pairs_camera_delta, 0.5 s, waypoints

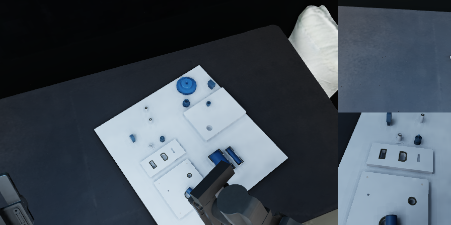R 80 208 689, -54 -20 82, 71 -63 32, 40. L -298 180 520, -27 -28 92, 93 -34 17, 74. Camera 755, 1 -46 -89

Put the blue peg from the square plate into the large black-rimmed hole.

R: position x=-9 y=+1 z=+15 rotation rx=-0.2 ry=-0.4 rz=-1.1 grip=-1 | L: position x=+0 y=+0 z=+0
